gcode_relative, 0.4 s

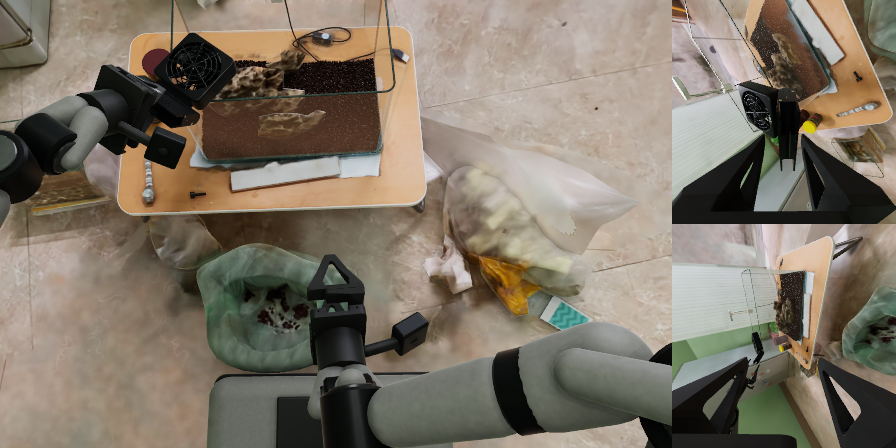R 304 -12 559, 87 8 -49, -49 1 -87, 84. L 578 239 569, 57 -30 -77, -59 50 -63, 44. Camera 177 -9 1259, 29 -2 -96, -4 -100 1

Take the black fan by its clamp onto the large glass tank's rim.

T1 G91 G1 X0.0 Y0.0 Z0.0 A0.0 B0.0 C0.0 S85.1
T2 G91 G1 X-24.7 Y14.8 Z35.9 A0.3 B0.0 C0.1 S60.0
